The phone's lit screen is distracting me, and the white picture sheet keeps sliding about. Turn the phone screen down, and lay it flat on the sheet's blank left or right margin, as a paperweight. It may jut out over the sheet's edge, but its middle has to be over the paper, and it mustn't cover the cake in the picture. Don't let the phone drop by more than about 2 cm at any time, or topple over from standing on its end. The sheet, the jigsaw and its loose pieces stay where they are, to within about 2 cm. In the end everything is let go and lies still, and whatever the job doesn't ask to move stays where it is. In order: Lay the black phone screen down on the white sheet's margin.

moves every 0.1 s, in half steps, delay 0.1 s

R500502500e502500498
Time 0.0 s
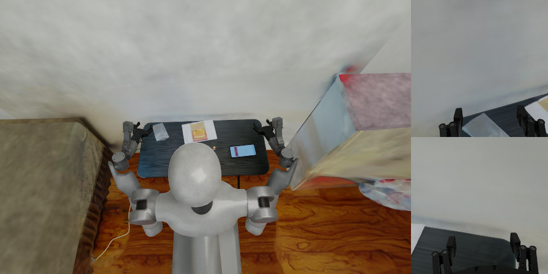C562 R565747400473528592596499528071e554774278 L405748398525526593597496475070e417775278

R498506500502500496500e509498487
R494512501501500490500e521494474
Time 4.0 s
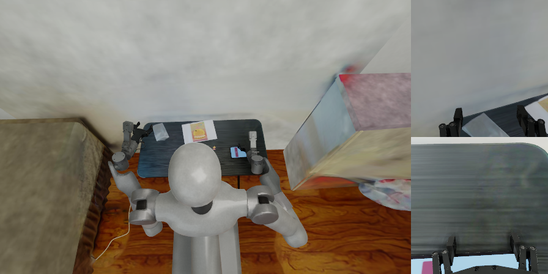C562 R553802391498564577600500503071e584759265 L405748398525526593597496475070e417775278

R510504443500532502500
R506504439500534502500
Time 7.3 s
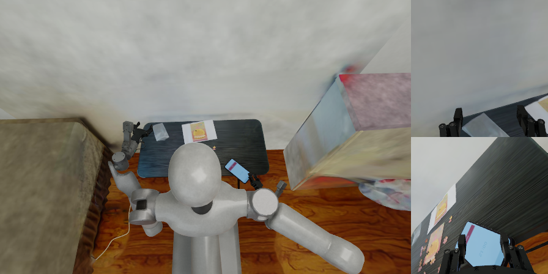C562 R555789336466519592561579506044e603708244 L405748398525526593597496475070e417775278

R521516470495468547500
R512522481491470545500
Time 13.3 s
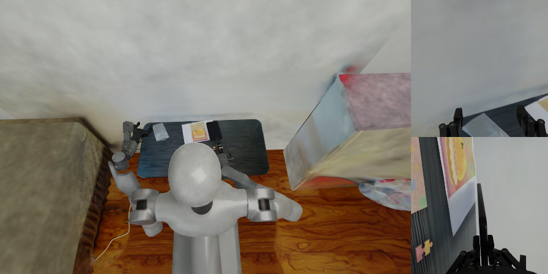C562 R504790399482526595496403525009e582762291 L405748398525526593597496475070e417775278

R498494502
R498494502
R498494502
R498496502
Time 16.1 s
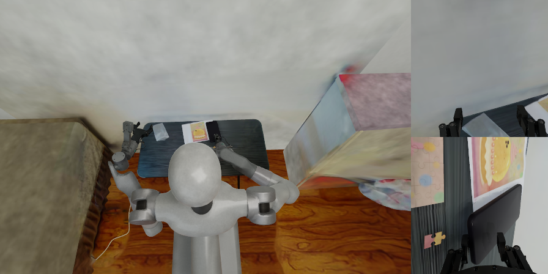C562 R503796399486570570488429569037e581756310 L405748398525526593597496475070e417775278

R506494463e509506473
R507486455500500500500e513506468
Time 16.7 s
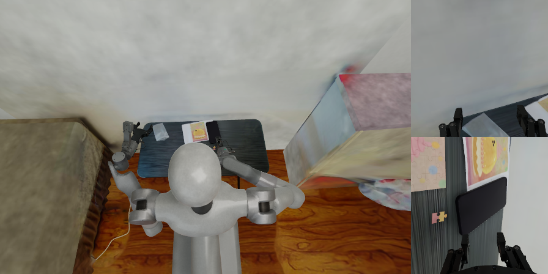C562 R506782390486562578489421561037e586755304 L405748398525526593597496475070e417775278

R500452484510498503500e501512470
R501470488506500503500
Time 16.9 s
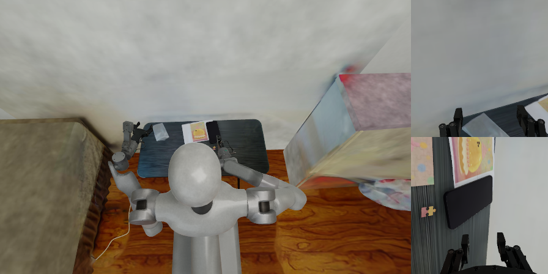C562 R506777389485558580489419557037e587755303 L405748398525526593597496475070e417775278

R501490492
R501502494
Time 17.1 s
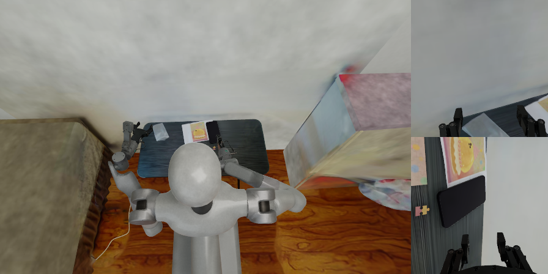C562 R505774388484556581490417555037e587756301 L405748398525526593597496475070e417775278

R502506496
R500506496
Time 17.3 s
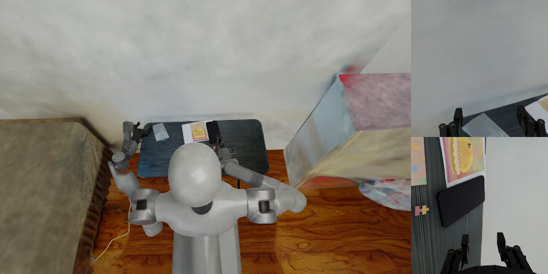C562 R505774388484556582490417555037e587756301 L405748398525526593597496475070e417775278

R500506496
R500504498
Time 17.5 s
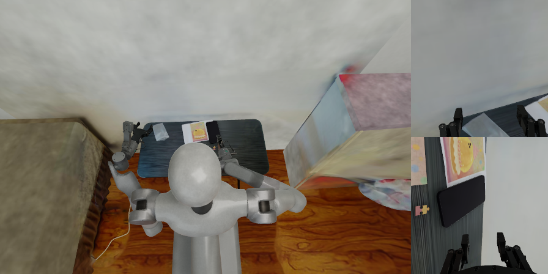C562 R506774388485556581490417555037e587756301 L405748398525526593597496475070e417775278

hold
hold
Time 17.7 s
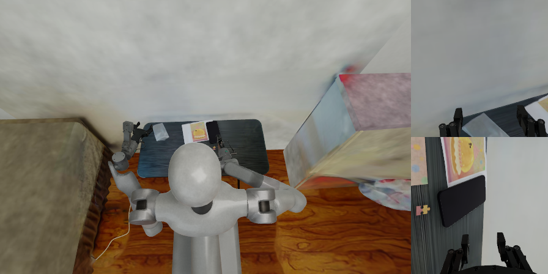C562 R506774388485556581490417555037e587756301 L405748398525526593597496475070e417775278

hold
hold
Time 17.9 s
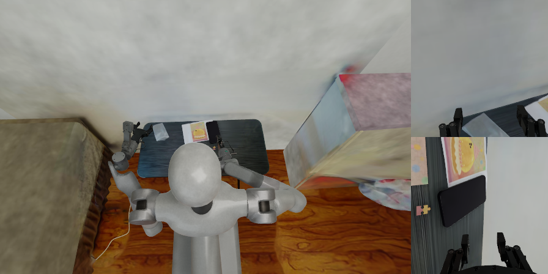C562 R506775388485556581490417555037e587756301 L405748398525526593597496475070e417775278

hold
hold
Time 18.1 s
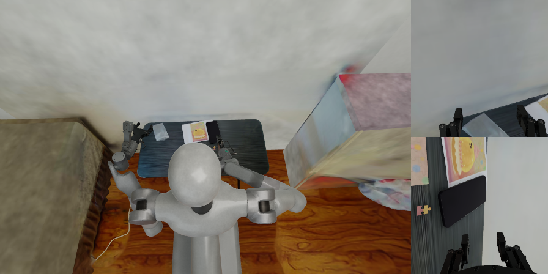C562 R506775388485556581490417556037e587756301 L405748398525526593597496475070e417775278

hold
hold
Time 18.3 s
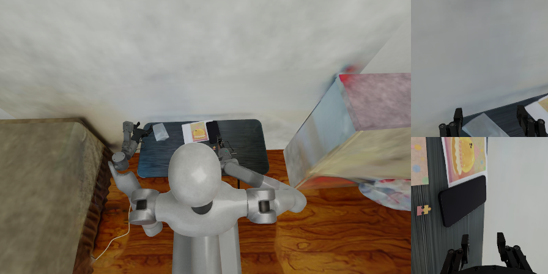C562 R506775388485556581490417556037e587756301 L405748398525526593597496475070e417775278

hold
hold
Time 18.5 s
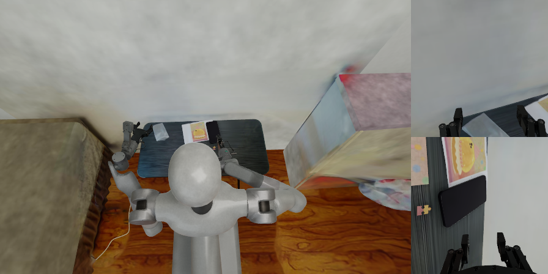C562 R506775388485556581490417556037e587756301 L405748398525526593597496475070e417775278

hold
hold
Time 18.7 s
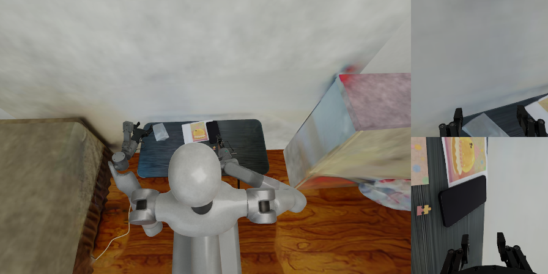C562 R506775388485556581490417556037e587756301 L405748398525526593597496475070e417775278

done
